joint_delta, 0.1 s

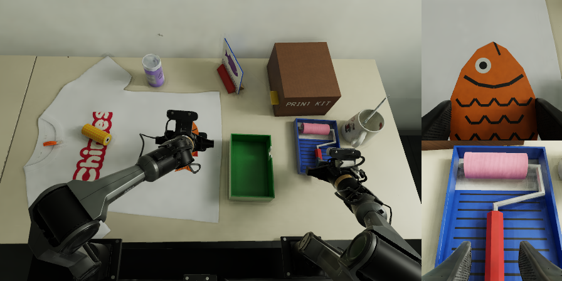R joints -36 74 -18 -79 -24 54, 264 -393 78, 70 -4 -72, -6 -100 0, 43. L joints -48 102 -67 35 38 -68, 334 43 115, 54 -4 -84, -8 -100 0, 73. Camera 2 -1 874, 39 -3 -92, -2 -100 3

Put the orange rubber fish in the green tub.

R500500500500500500501 L453525457514537462485
